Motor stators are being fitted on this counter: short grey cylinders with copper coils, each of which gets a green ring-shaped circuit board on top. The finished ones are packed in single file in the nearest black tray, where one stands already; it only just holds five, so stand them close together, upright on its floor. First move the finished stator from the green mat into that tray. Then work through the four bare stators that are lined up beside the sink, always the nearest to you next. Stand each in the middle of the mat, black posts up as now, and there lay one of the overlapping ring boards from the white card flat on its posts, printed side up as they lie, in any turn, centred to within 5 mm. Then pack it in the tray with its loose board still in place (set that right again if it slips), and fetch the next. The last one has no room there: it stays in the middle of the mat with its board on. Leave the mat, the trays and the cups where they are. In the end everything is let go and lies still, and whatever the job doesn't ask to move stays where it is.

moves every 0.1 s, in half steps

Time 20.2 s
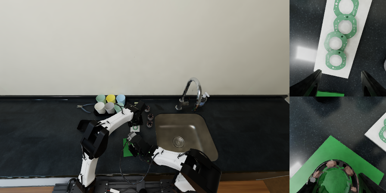C549 R483703317449571548567498574046 L490702353502598521598494518054

R500504500 L488518511502498511500
R500506500 L487522510502498511500
R500506500 L487522510502498511500
R500508500 L486520508502498511500
R498506501498502501490 L486522508502498511500
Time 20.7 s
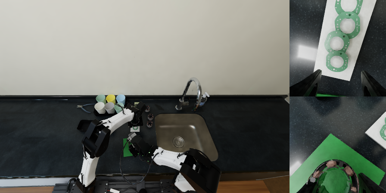C549 R483704317449572548567498574046 L489704353500598519598496519054

L486518508503498510500
L486514508503498510500
L487512510503498510500
L487510510503498510500
L489510509503498510500
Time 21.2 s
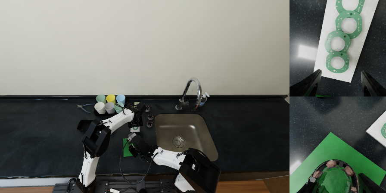C549 R483705317450572547567499574046 L489705353499598519598497519054

R499496503 L489508509503498510500
R499496503 L491506508504500507500
R499496503 L495500507
R499496503 L499498505
hold
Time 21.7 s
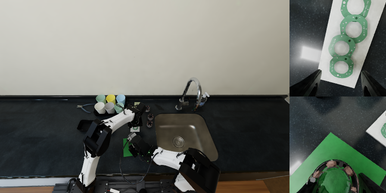C549 R483705317450572547568499573046 L488707354496598520598500520054

hold
hold
hold
R499504503 L503510498
R499510503 L505520493
R501512502 L503522489
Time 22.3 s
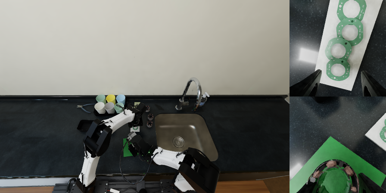C549 R482704318448571548568500573046 L489707355497597523598499520054

R505526497 L497526483
R506528494 L498526489
R508532493 L496528489
R509530492497500495490 L496526489
R508528493 L496524489495498503495
